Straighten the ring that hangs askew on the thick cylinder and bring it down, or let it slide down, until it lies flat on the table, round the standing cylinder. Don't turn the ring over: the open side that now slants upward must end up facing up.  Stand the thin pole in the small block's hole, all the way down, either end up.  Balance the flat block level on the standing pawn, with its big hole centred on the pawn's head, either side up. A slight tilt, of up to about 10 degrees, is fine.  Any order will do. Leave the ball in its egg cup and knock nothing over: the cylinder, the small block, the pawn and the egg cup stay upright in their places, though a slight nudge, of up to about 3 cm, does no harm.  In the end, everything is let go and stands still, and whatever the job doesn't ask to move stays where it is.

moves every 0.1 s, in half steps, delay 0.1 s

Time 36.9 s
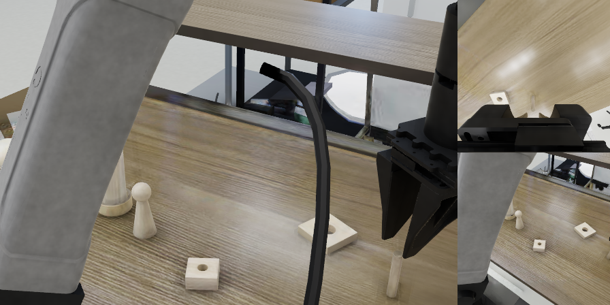C530 R535583359501600499546499411025

R500536502
R498538502
R498538500
R498538500
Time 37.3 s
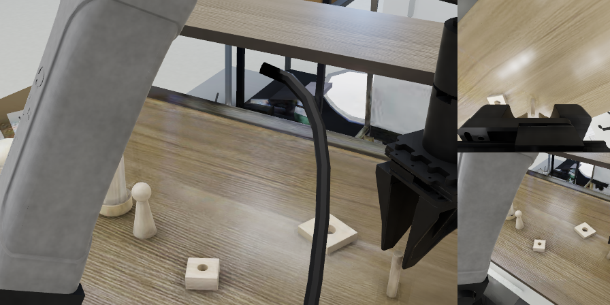C530 R535586359501600499546499411025

R498536502
R498530502
R498524502
R498518500
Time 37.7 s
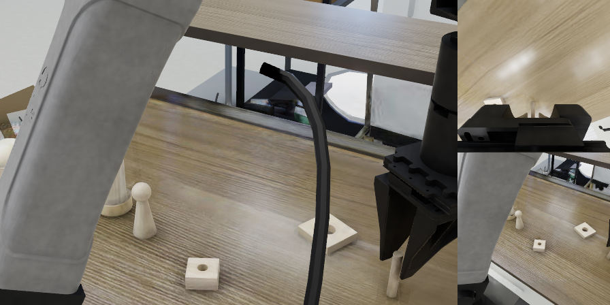C530 R536589360501600499546499411025

R496518500
R496514500
R498508500
hold
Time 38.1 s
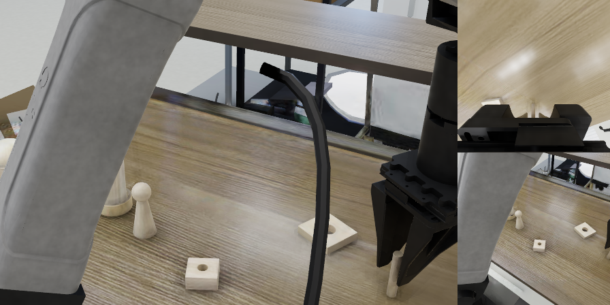C530 R535591360501600499547499412025

hold
hold
hold
hold
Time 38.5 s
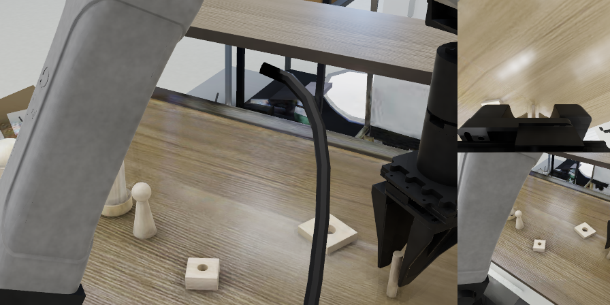C530 R535591360502600500547499412025

R498500498500502500476
R498500498500502500476
R500498498500502500489
R500498500500502500495
